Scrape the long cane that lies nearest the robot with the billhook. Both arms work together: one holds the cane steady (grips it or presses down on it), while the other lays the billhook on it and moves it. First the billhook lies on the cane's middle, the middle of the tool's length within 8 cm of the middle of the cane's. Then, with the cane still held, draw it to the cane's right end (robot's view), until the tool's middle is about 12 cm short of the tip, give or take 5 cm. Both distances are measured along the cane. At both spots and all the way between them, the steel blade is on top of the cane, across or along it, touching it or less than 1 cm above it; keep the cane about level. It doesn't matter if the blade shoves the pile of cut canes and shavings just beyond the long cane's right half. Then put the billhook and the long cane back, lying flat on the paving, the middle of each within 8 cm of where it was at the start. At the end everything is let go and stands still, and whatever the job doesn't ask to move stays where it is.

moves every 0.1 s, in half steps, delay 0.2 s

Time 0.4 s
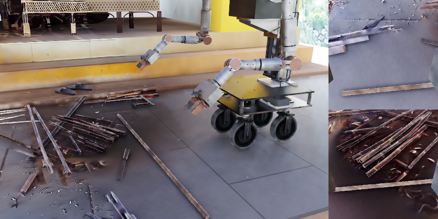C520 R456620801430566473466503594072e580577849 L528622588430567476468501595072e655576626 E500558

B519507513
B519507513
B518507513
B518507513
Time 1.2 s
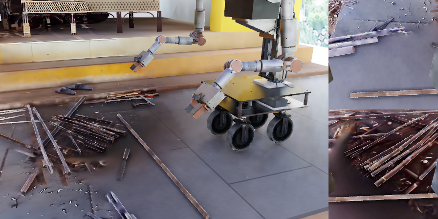C520 R446620785431566470462503592072e567577839 L528622576431567473464501593072e653576620 E500558

B519507512
B519507513
B518507513
B518507513
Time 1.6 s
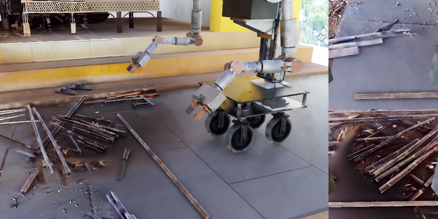C520 R441620777432566468460503591072e561577834 L528622570432567471462501592072e652576617 E500558

B518507513
B518507513
B519507513
B519507513
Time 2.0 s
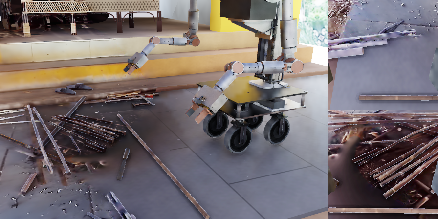C520 R437620769433566466458503590072e555577829 L529622564433567469460501591072e651576614 E500558

B519507513
B519507513
B518507513
B518507513
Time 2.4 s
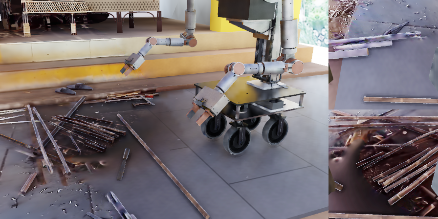C520 R433620761434566465455503589072e549577823 L529622558433567468457501590072e650576611 E500558

B518507512
B518507512
B519507513
B519507513
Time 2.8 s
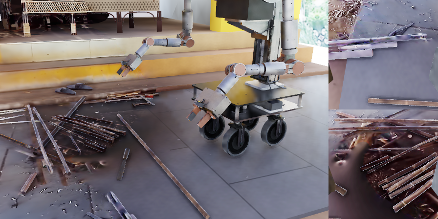C520 R429620752435566463453503588072e544577818 L530622552434567466455501589072e650576608 E500558

B519507513
B519507513
B519506513
B518506513
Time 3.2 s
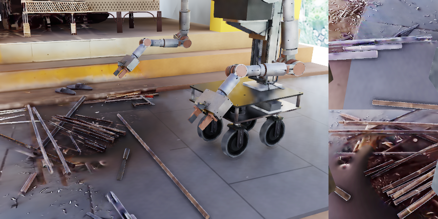C520 R425620744435566462451503587072e538577812 L530622546435567465453501588072e649576605 E500558

B518506513
B518507513
B518507513
B519507512
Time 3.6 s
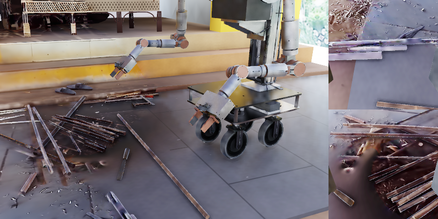C520 R421620737436566460450503586072e534577807 L531622541436567463451501587072e648576602 E500558

B519507512
B519507513
B519507513
B518507513
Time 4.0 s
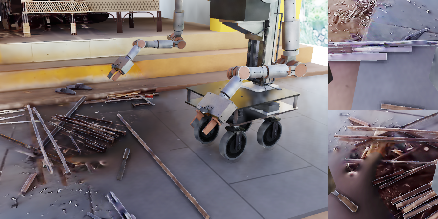C520 R417620727437566459447503585072e528577801 L532622535437567462449501586072e648576598 E500558

B518507513
B518507513
B518506513
B519506513
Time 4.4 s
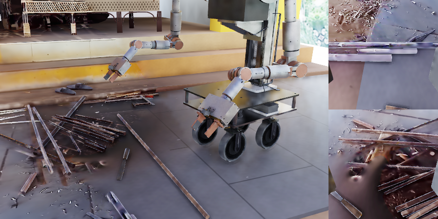C520 R414620718438566457445503584072e523577795 L533622529438567460447501585072e647576595 E500558

B519506513
B519507513
B519507513
B519507512
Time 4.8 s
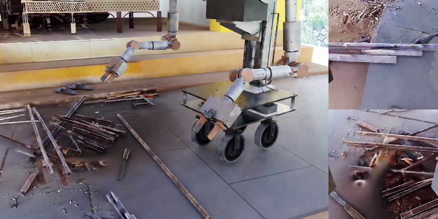C520 R411620710439566456443503582072e518577789 L535622523439567459445501584072e647576592 E500558

B518507512
B518507513
B518507513
B519506513
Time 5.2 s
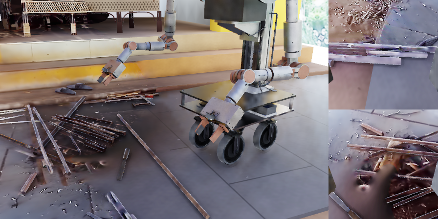C520 R408620701440566455441503581072e513577782 L536622517440567457443501582072e647576589 E500558

B519506513
B519506513
B519507513
B519507513
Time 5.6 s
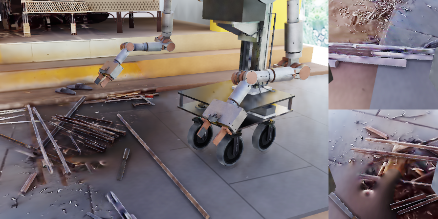C520 R405620692441566453440503580072e508577776 L538622511441567456441501581072e647576586 E500558

B518507513
B518507512
B518507512
B518506513
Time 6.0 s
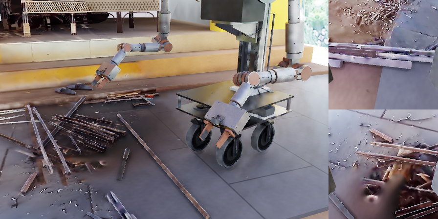C520 R403620683443566452438503578072e504577769 L539622506442567455439501579072e647576583 E500558

B519506513
B519506513
B519507513
B519507513
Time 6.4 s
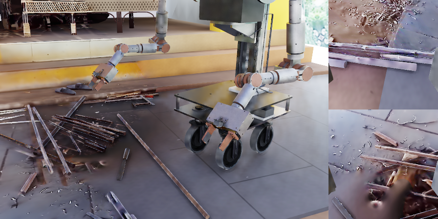C520 R400620675444566450436503577072e499577763 L541622500443567453438501578072e647576579 E500558

B519507513
B514505509
B509503506
B505501504
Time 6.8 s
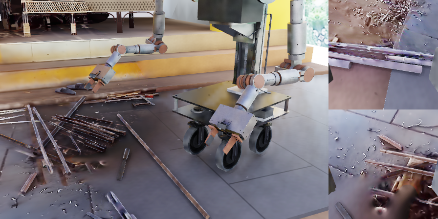C520 R398620666445566449434503575072e496577757 L543622494444567452436501577072e647576577 E500558

hold
hold
hold
hold
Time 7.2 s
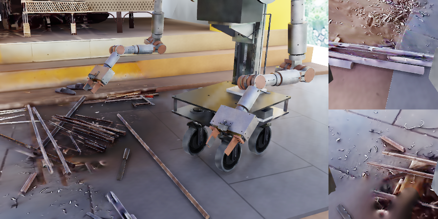C520 R398620664445566449434503575072e494577755 L543622493444567452435501576072e646576576 E500558

hold
L492508509501504498500e496500499
L471530533504512493500e484500497
L446558570505526485500e471500494
L425582607505540478500e457500492
L414598637506550474500e444500489
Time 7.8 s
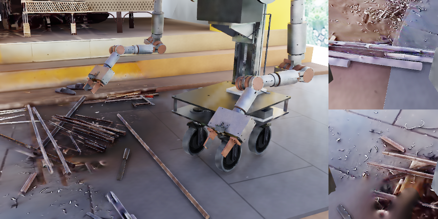C520 R398620664445566449434503575072e494577755 L538629501444571458443503582072e643576575 E500558

L411604663505560473500e434496488
L422604681503570469500e425494489
L441600686499576467500e418490488
L461592677496580468500e415484488
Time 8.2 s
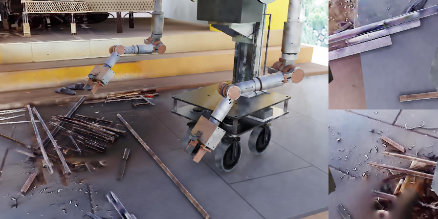C520 R398620663445566449434503575072e494577755 L521652534449585485486508599072e630576573 E500558

L487586660492582467500e414480490
L507574633488582468500e416476491
L528564600486578470500e421474493
L538554564485572471500e426472494
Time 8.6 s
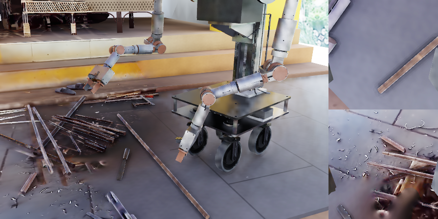C520 R398620663445566449434503575072e494577755 L518671569470595506548510587072e613572571 E500558

L541542532485564474500e432470497
L538528508485554477500e442472497
L532520493486544480500e452476501
L523512485489532485500e465482501
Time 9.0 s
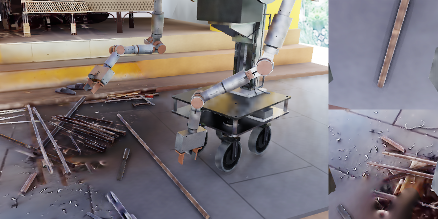C520 R398620663445566449434503575072e494577755 L526680578490599505582505558072e601567570 E500558

L512504489495516493500e483490498
L504500495e494496498
hold
hold
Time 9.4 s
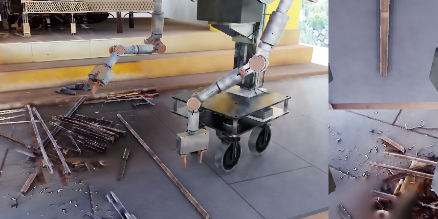C520 R398620663445566449434503575072e494577755 L531683576500600500591500540072e594564570 E500558

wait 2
R497508503503500500500e500500497
R492528509508500499500e498500490
R487554515517498499500e495500478
R485576521524496497500e492500464
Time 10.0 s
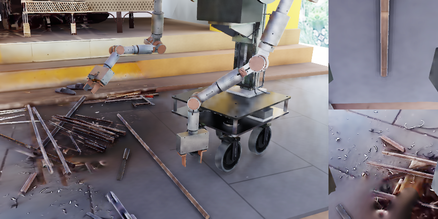C520 R397623664445568451433501575072e493577753 L531683576500600500591500540072e594564570 E500558

R488596524529494493500e489498454
R498612524533490492500e486498446
R512620523537486487500e485494440
R530624520538482483500e482492435
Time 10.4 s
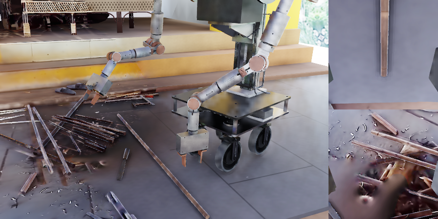C520 R395644670451579464429487569072e491577745 L531683576500600500592500540072e594564570 E500558

R549620513537476482500e483490433
R570616507535470477500e486486433
R585606502532466475500e485484432
R597590494529464475500e485482435
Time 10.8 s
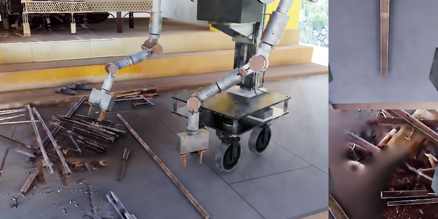C520 R403667674465591480417480553072e488575733 L531683576500600500592500540072e594564570 E500558

R604574489525464474500e487480439
R602558485521464476500e487480444
R594542483515466479500e489480454
R581528485511470481500e493484462
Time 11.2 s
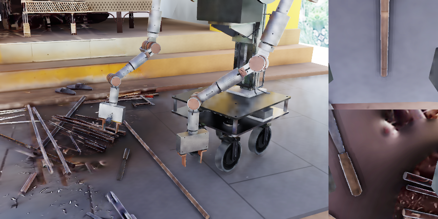C520 R427687674489599495403490521072e485571719 L531683576500600500592500540072e594564570 E500558

R560518488507478485500e493486471
R535508490504488493500e496492483
R514502496e501498496
hold
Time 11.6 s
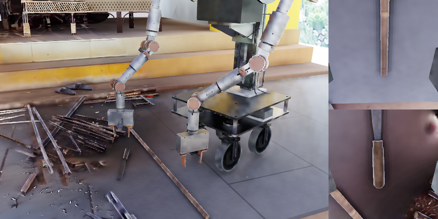C520 R440692672500600500400500504072e484569713 L531683576500600500592500540072e594564570 E500558

hold
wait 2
R500506500500500500493 L500512500500500500492
R500514500500500500493 L500524500500500500492
R503518500 L500526500
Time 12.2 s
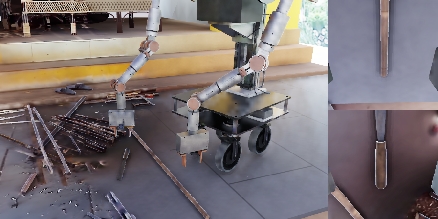C520 R441692672500600501400500503068e483568712 L531684575500600500591500540068e592563571 E500558

R500516500 L499526502
R500516500 L499526502
R497516500 L497524503
R499516502 L499524502
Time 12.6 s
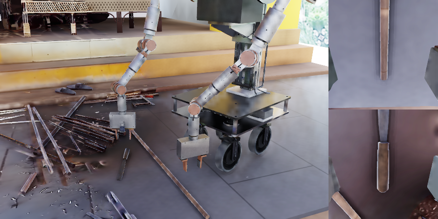C520 R440695672500600500400500503066e480567711 L531689576500600500592500540065e585559576 E500558

R503518503 L502524501
R502520501 L499524504
R503524500 L500532500
R504524501 L500532500
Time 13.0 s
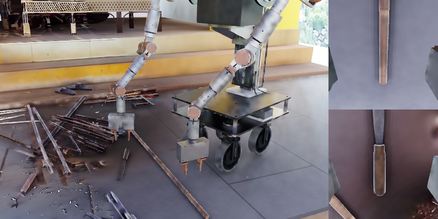C520 R440698672500600500400500504066e481572711 L531694575500600500591500541065e581561578 E500558

R502524501 L502532501
R502524501 L502532501
R502518501 L500524500
R502520501 L500524500
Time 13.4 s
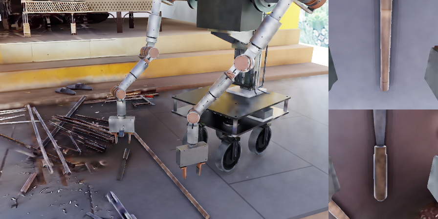C520 R440702672500600500400500504066e484579712 L531700575500600500591500541065e581567578 E500558

R502526501 L502528501
R502530501 L502532501
R502528501 L500530500
R500526500 L500530500
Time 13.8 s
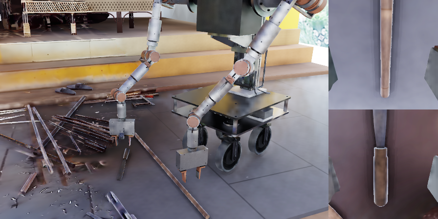C520 R440707672500600500400500504066e485585713 L531705575499600500591501540065e581572578 E500558

R500526500 L500528500
R502524501 L502524501
R502514501 L502514501
R502512501 L500514500
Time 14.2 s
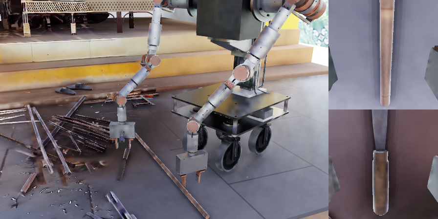C520 R440712672500600500400500504066e486590713 L531710576500600500592500540065e581577578 E500558

R500512500 L500516500
R500514500 L500518500
R502512501 L500518500
R502514501 L500516500
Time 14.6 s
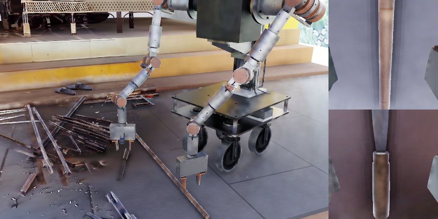C520 R440714672500600500400500504066e486593714 L531713576499600500592501540065e581580578 E500558

R502514501 L500514500
R500510500 L502512501
R500508500 L502512501
R501506498 L500510500
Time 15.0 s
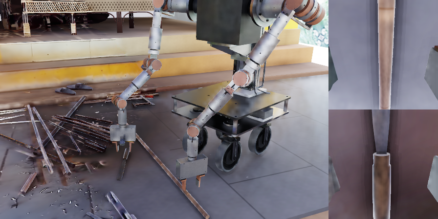C520 R441716672500600500400500504066e487596714 L531715576499600500592501540065e581582578 E500558

R498508499 L500510500
R502508501 L500510500
R500506500 L500508500
R500506500 L500508500
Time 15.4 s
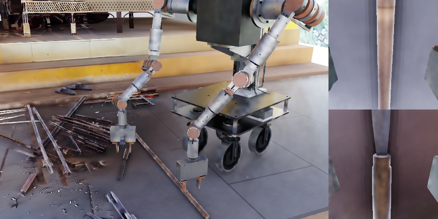C520 R441717672500600500400500504066e487597714 L531717576499600500591501540065e581583578 E500558

R500506500 L500508500
R500508500 L500508500
R502506501 L500508500
R500506500 L500508500
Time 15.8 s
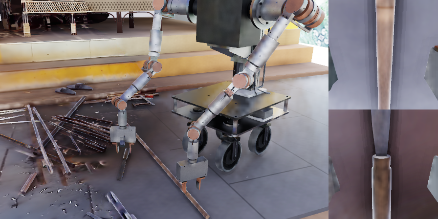C520 R441718672500600500400500504066e488599714 L531719576499600500591501540065e581585578 E500558

R500506500 L500508500
R501506498 L500508500
R500508500 L500508500
R502506501 L500506500
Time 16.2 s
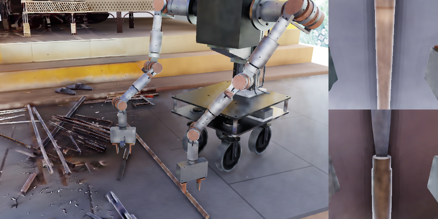C520 R441719673500600500400500504066e488600714 L531720576499600500592501540065e581586578 E500558

L500504500
hold
hold
hold
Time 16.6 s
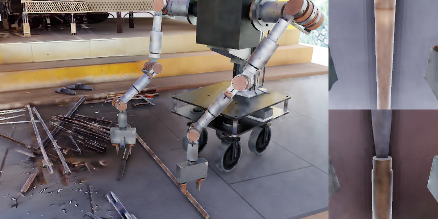C520 R441719672500600500400500504066e488601714 L531720576499600500592501540065e581587578 E500558

R500510500500500500488 L502510501500500500478
R502520501500500500488 L502518501498502499478
R502522501500502500495 L502520501498500499492
R502520501 L501518498e508524494
R500518500 L501516498e508522494
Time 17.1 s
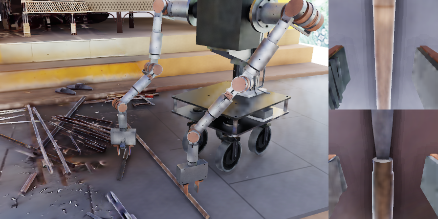C520 R441722673500600500400500504055e488603714 L531723576500600499591500540045e581589578 E500558

R500516500 L501516498
R502516501 L502516501
R500514500 L502514501
R500512500 L500512500
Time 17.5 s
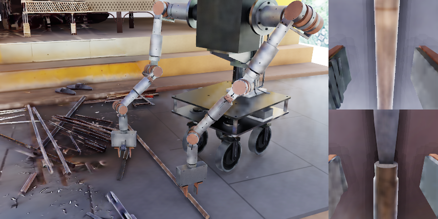C520 R442725673500600500400500504054e488606715 L531725576500600499592501540044e581592578 E500558

R500510500 L500510500
R500512500 L499512502
R500510500 L500510500e501512496
R498510499 L501510498
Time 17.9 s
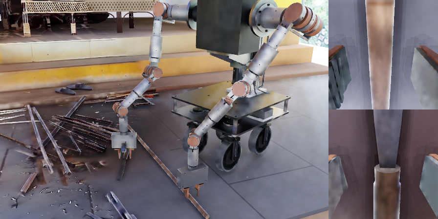C520 R442728673500600500400500504054e488608715 L532728576500600499591500541044e581594579 E500558

R500508500 L500508500
R500508500 L500508500
R500506500 L500508500
R500508500 L500510500
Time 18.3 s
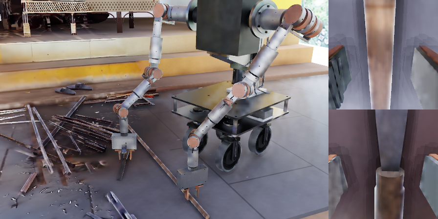C520 R442729673500600501400500504054e488609715 L532729576500600499591500540044e581595579 E500558

R500508500 L500508500
R500506500 L500508500
R498508499 L498508499
R498508499 L498508499
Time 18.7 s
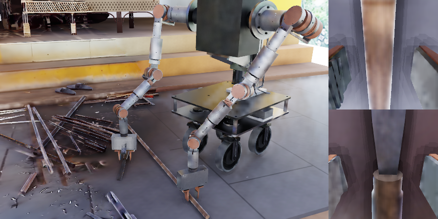C520 R441730673500600500400500504054e488611715 L532731576500600499591500541044e581596579 E500558

R500508500 L501508498
R500508500 L500508500
R500504500500500500460 L500504500500502500460
R500502500500500500460 L500502500500500500460
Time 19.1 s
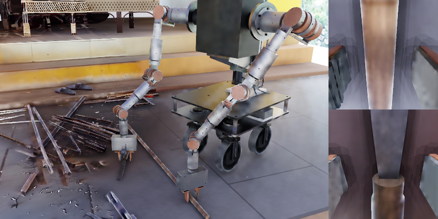C520 R442732673500600500400500504054e488612715 L532732576500600499591500541044e581598579 E500558

R500502500500500500465 L500502500500500500476
R498502499500500500475 L500502500502500501480
R500500500500500500475 L500502500500500500480
R500502500500500500475 L500500500500500500480
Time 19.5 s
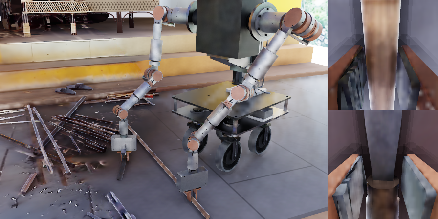C520 R442732673500600500400500504026e488612715 L532732576500600500592500540021e581598579 E500558

hold
hold
hold
hold
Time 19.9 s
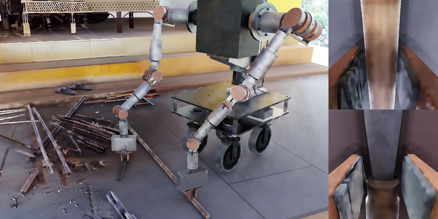C520 R442732673500600501400500504026e489612715 L532732576500600500592500540021e581598578 E500558

R500496500
R500490500
R500482500
R500476500
R500486500
R500484500
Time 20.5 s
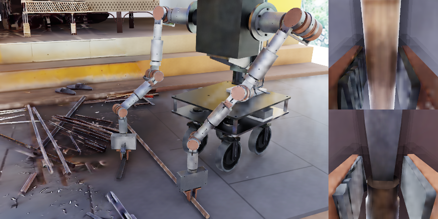C520 R441728673500600501400500504026e491613716 L532732576500600500592500540021e581598578 E500558

R500476500
R498474499
R500474500
R500474500
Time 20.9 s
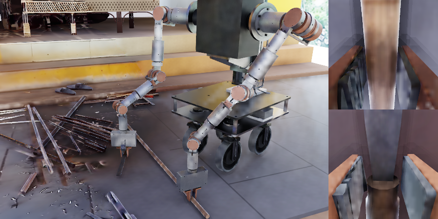C520 R441723673500600501400500504026e494614717 L532732576500600500592500539021e581598578 E500558

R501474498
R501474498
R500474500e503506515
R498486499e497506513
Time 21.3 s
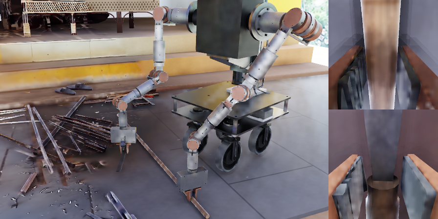C520 R441717673500600501400500505026e497615718 L532732576500600500592500539021e581598578 E500558

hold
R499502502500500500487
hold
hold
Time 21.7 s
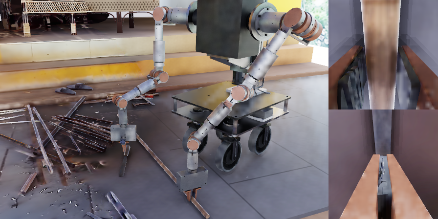C520 R442715672500600500400500504000e497615719 L532732576500600500592500539021e581598578 E500558

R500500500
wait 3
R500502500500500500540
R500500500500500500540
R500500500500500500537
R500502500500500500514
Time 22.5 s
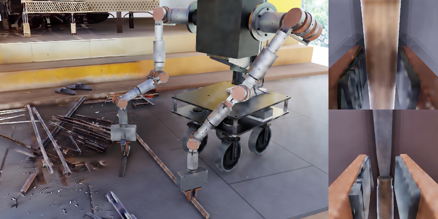C520 R442715672500600500400500504039e497615719 L532732576500600500592500539021e581598578 E500558

hold
hold
hold
hold
